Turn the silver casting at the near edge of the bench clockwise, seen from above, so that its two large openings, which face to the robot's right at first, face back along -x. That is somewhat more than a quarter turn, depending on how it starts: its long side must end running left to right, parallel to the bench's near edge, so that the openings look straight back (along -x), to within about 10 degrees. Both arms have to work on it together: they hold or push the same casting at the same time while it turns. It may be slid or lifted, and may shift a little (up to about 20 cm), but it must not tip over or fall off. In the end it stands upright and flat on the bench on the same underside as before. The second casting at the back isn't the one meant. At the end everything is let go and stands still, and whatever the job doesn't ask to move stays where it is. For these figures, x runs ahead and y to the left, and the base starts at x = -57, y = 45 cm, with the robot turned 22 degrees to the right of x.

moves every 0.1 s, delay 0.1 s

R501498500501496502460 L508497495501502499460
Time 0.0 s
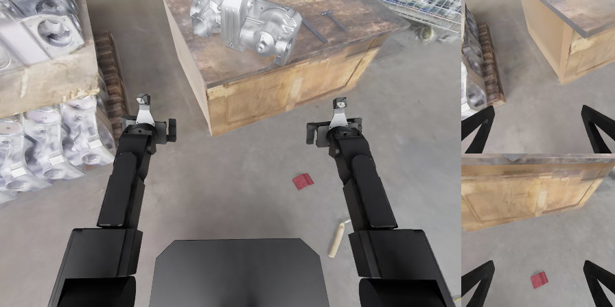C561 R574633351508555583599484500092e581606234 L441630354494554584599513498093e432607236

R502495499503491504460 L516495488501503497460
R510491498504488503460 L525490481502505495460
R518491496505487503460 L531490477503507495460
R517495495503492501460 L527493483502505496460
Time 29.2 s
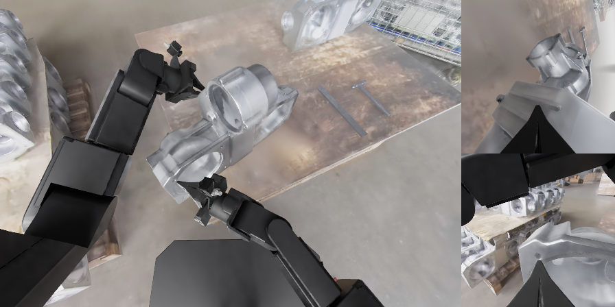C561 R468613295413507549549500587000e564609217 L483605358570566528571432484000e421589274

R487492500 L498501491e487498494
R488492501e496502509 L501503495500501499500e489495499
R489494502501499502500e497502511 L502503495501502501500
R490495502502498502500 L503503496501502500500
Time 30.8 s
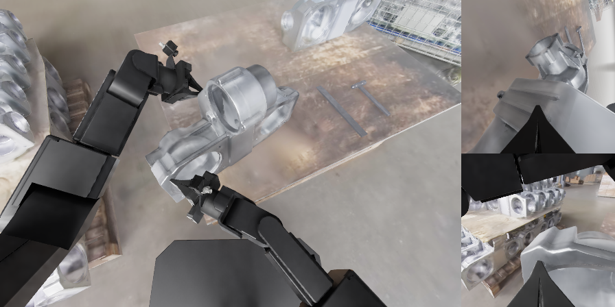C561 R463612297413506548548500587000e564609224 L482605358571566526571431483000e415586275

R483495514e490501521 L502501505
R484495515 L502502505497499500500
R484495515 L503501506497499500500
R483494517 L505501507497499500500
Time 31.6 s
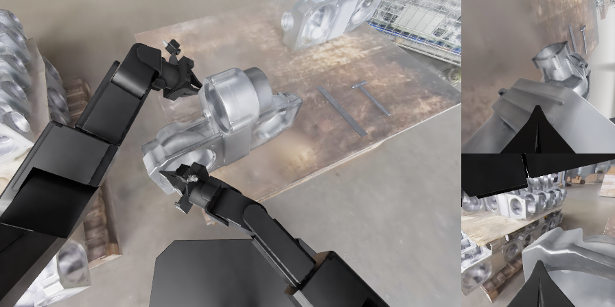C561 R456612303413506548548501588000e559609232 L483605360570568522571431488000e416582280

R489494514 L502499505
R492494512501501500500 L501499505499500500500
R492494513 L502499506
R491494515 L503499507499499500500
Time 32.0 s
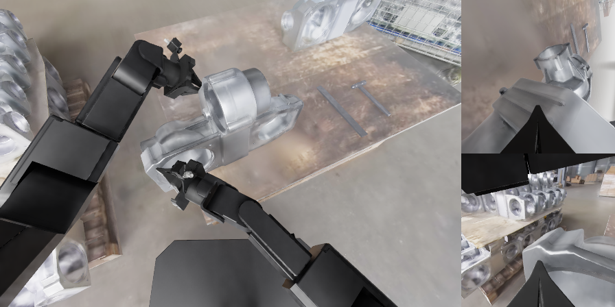C561 R455612304412506548548500588000e559609236 L482606361569570520572432490000e416580282

R491494515e495498519 L504498507e499492508
R493494513e496498517 L505496506e499493507
R495494510 L501497504
R496494507 L500498502
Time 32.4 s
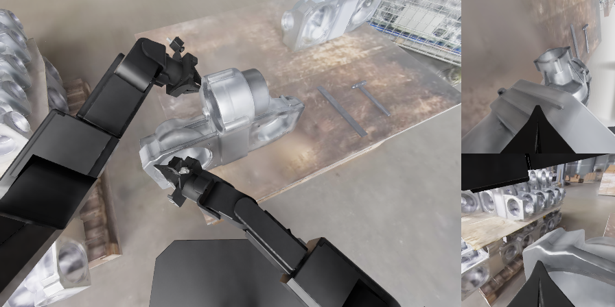C561 R453612306413507548548500587000e558609238 L484605362569569520572431490000e416579283

R497494507 L500499502
R497495507 L499499503
R498495507 L499499502
R498496507 L499499502
R498495507
R498496507
R498495507
R498496506
R498495506
R498496506
R498495506
R498496506
R500495502 L498500503
R502495498 L497500505
R503496493 L496500507
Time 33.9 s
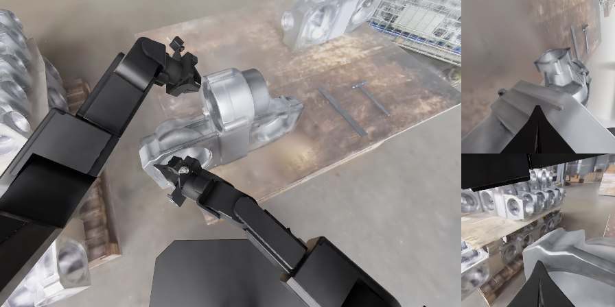C561 R453612306413507549549500587000e559609237 L483605363569569520572431490000e416578284

R505496489 L497500508
R512497479 L487492507502505499500
R519499471e524500479 L479482505505512497500
R522498468e528499477 L466478506506510498500
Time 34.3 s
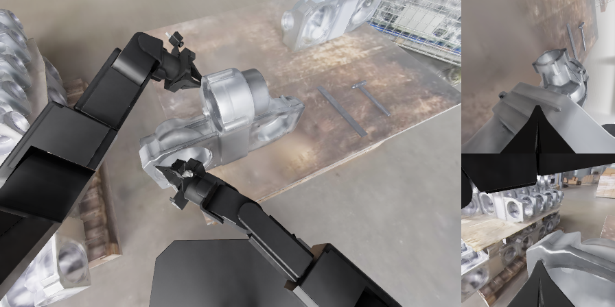C561 R458610301414505551551500586000e563609233 L482601364573567515568430479000e413575285

R521495470 L461479505505507499500e472477501
R514493478 L472485501504506499500e477479501
R514493479 L472487499504506502500
R517494479 L474485495503508499500
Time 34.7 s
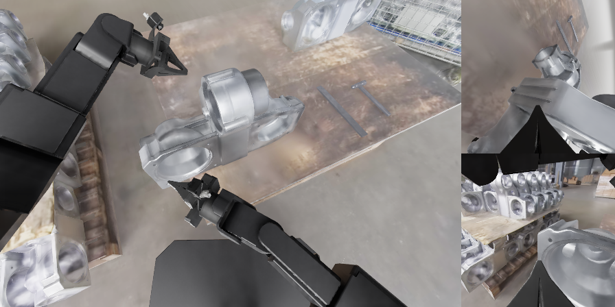C561 R465608293413505550550499587000e572608226 L469593365576564511564430467000e405567286

R518495479 L475484497503506499500
R518496480499499501540 L470482499503504500540e478478497
R516494482499500501540 L471479496504505499540e476474497
R517495483500500500540 L468485496504505502540
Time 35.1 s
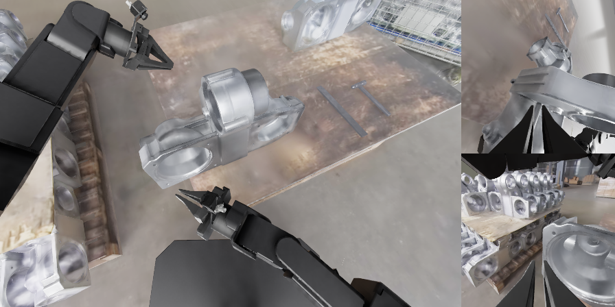C561 R473607285413505549549500587036e579606220 L458584363578562506558431456036e398561285

R512496487500500500540 L479492497501503500540
R510497491500500500540 L488496498500502500540
R509496493500500501540 L490492497501502499540e488481500
R509498492499500500526 L487490498502502500526e485476499
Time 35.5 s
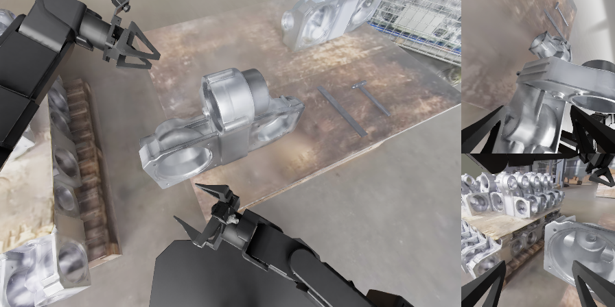C561 R476605283413505549549499587088e582605217 L455581361581558504553429454088e394556284

R508500492499500500512 L481496497501502504512
R506498493 L490498498
R505500494 L496501497500501500500
R505499495 L495499497e493485500
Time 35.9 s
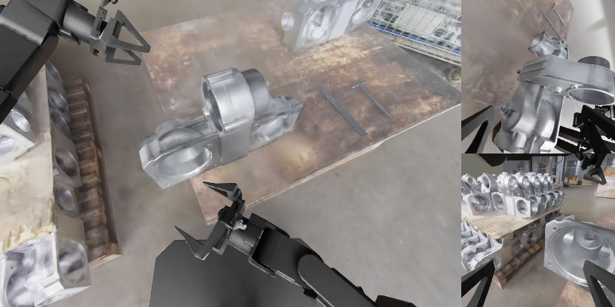C561 R478605281413505549549499587099e585604215 L450579361579561503554432451099e390550284

R505499495 L493497497501502500500e491481501
R506499495 L488498498501502504500
R504500496 L494499500
R502501497 L499502498
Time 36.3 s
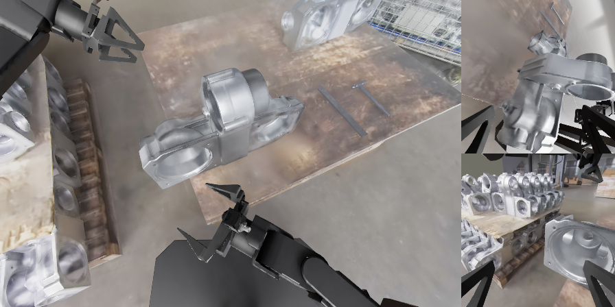C561 R480605280413505549549499587099e586603214 L447577360579561503554432450099e388545284

R501500497 L500503498e499495501
R501501497 L500502498e499495501
R501501497 L498502499
R501501498
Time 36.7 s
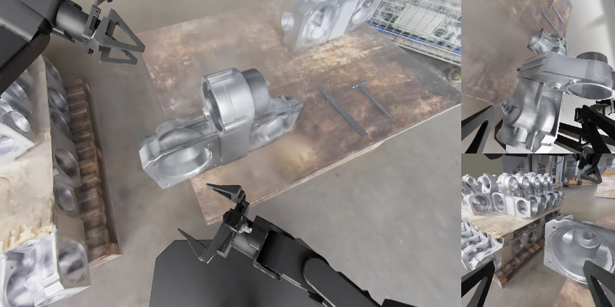C561 R480605279413505549549500587099e587603214 L447578360579561502554432450099e388544284

hold
hold
hold
hold
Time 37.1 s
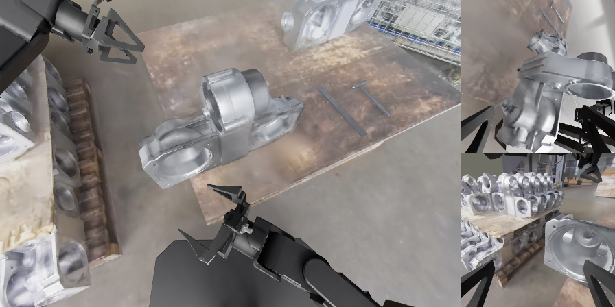C561 R480605279413505549550500587099e587603213 L447578360579561502554432450099e388544284

hold
hold
hold
hold
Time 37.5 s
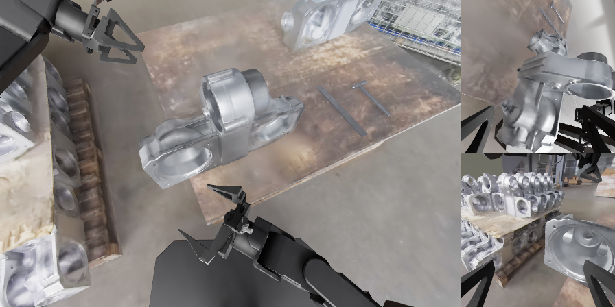C561 R480605279413505549550500587099e587603213 L447577360579561502554432450099e388544284

hold
hold
hold
hold
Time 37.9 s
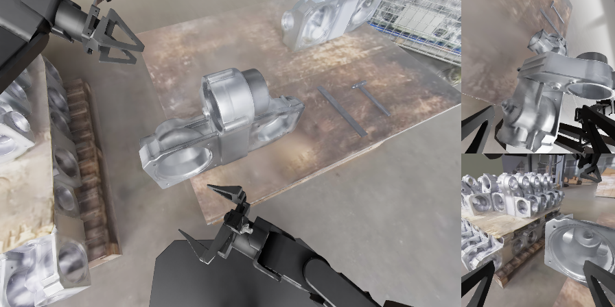C561 R480605279413505549550500587099e587603213 L447578360579561502554432450099e388544284

done
